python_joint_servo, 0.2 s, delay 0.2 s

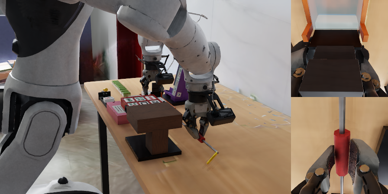R joints -14 -29 -9 -98 136 39 -57, 362 -312 46, 3 -6 -100, -100 0 -3, 18. L joints -25 -97 67 -89 -11 -13 -20, 365 79 58, 0 -3 -100, -100 2 0, 42. Camera -75 -1043 442, 33 89 -31, 94 -34 0
right.servo_j([-0.251, -0.510, -0.159, -1.718, 2.367, 0.680, -0.994])
right.gripper.move(0.018)
left.servo_j([-0.432, -1.690, 1.168, -1.549, -0.189, -0.235, -0.351])
left.gripper.move(0.042)

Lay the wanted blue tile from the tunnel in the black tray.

right.servo_j([-0.197, -0.479, -0.140, -1.769, 2.446, 0.710, -1.068])
right.gripper.move(0.005)
left.servo_j([-0.475, -1.680, 1.160, -1.583, -0.198, -0.244, -0.356])
left.gripper.move(0.000)
